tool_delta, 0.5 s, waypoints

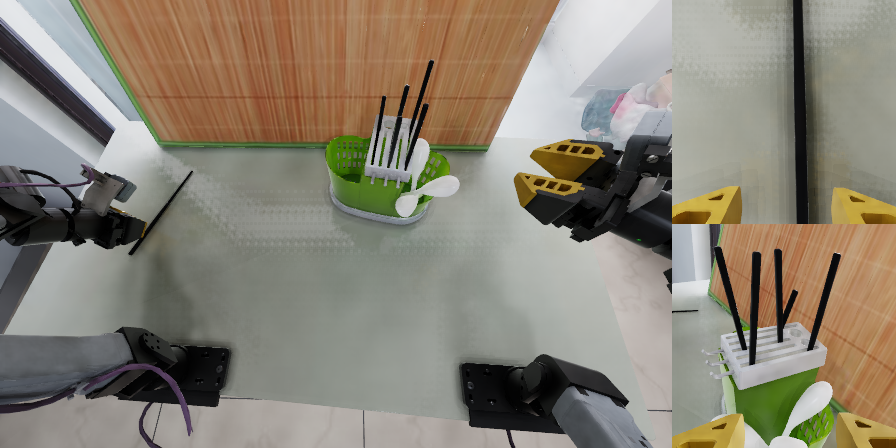R 236 273 195, -74 12 66, 65 -12 75, 34. L -455 507 240, 15 88 46, 91 5 -40, 34. Camera 551, -3 91 41, 100 3 0

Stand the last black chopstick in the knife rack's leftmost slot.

R500500500500500500501 L472511528491494492499
